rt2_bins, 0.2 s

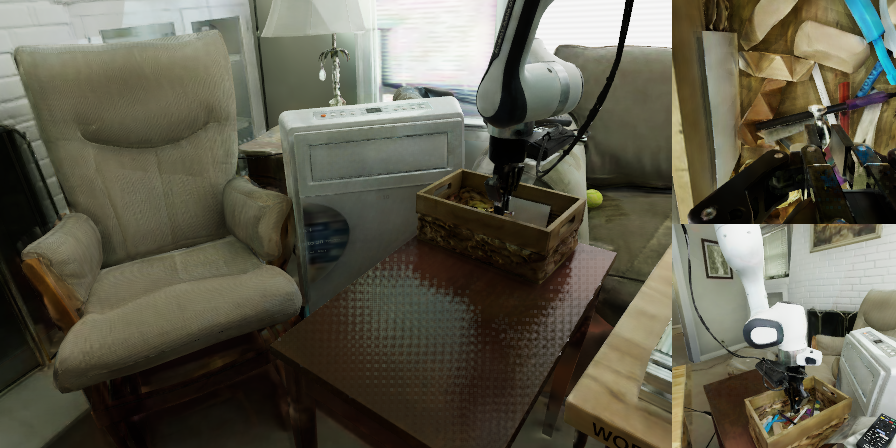R 442 -182 91, -1 -2 -100, -3 100 -1, 12. Camera 38 683 541, 65 -60 -46, -70 -72 -6

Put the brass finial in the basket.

0 128 128 119 128 128 128 255
